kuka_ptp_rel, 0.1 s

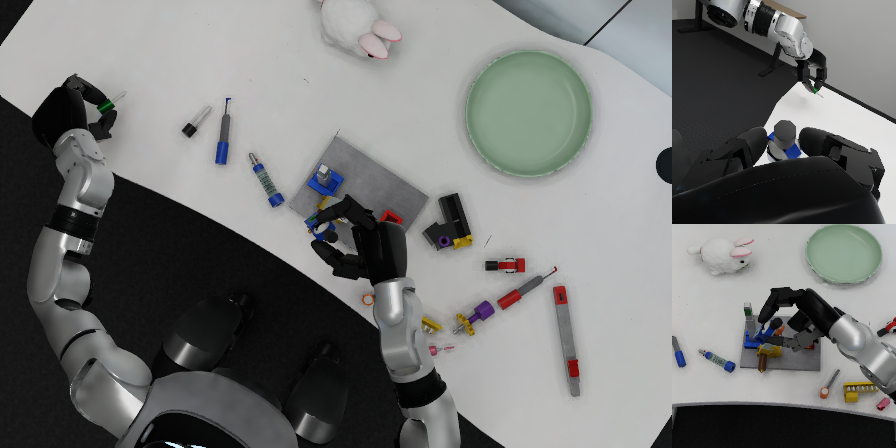R joints -40 -35 38 -11 26 26 -3, 301 32 194, -22 92 -32, 89 32 32, 25, tips -10 58 134, -11 92 132, -47 33 64. L joints -18 56 -6 24 -7 55 9, 304 414 68, 43 -24 -87, 47 88 -1, 13, tips 3 71 122, 6 92 129, 44 39 55. Camera 242 -26 1392, 6 4 -100, 50 -87 0

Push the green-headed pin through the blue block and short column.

R: PTP_REL {A1 -1.64, A2 -1.17, A3 2.15, A4 -1.39, A5 -4.68, A6 0.03, A7 -1.65}
R: GRIP(0.0)
L: PTP_REL {A1 -0.05, A2 -0.16, A3 -0.02, A4 0.22, A5 0.07, A6 -0.09, A7 0.05}
L: GRIP(0.0)
